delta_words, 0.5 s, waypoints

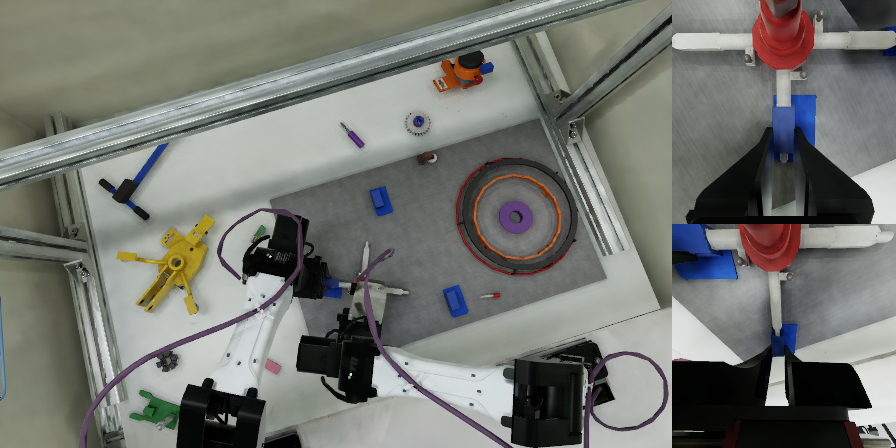R 39 928 -64, 5 96 26, 99 -1 -14, 17. L -26 926 59, 17 98 -1, -13 1 -99, 17. Camera 956, 0 98 19, 100 0 0

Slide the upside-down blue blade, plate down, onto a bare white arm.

R right 1 away 2 tipnear 1 cw 1 close 17 L right 0 close 17
